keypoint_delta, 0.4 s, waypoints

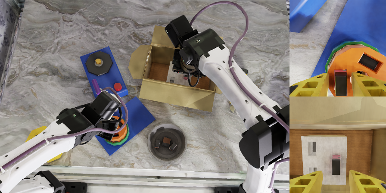R 119 774 382, 7 96 28, 98 0 -21, 30. L -144 858 225, 12 95 29, 92 0 -39, 25. Camera 935, -2 94 35, 100 2 0

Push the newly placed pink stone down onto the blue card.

R500500500505500499496500501 L501473501501501495492500498
